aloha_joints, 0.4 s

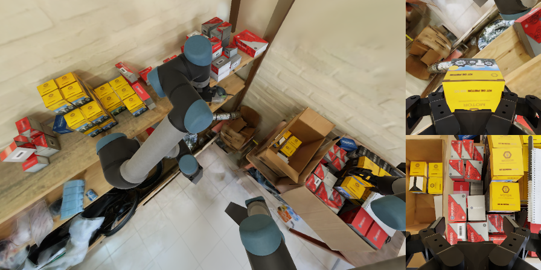R joints -213 -111 99 -96 -82 -23, 427 -376 459, 34 -5 -94, -14 -99 0, 85. L joints -198 -123 85 -60 -78 123, 252 414 550, 19 15 -97, -64 77 0, 64. Camera -56 142 1049, 30 25 -92, 65 -76 1
[-3.457, -2.154, 1.490, -1.041, -1.367, 2.148, 0.75, -3.711, -1.944, 1.728, -1.675, -1.429, -0.404, 1.00]

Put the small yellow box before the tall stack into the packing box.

[-3.717, -2.003, 1.487, -1.164, -1.353, 2.057, 0.74, -3.711, -1.944, 1.728, -1.675, -1.429, -0.404, 1.00]
